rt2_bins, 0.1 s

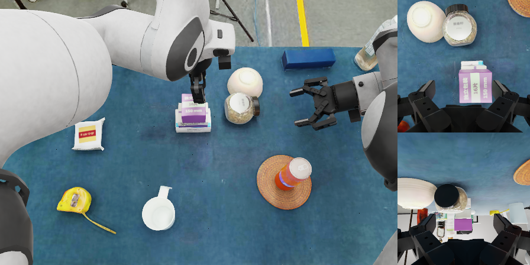R 513 -267 102, -5 87 -48, -100 -4 2, 85. L 529 -3 186, 1 -13 -99, -100 -2 0, 85. Camera 134 -4 831, 38 1 -93, 3 -100 0

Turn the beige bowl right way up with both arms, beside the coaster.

0 136 132 127 126 128 125 0 133 125 127 121 128 127 1
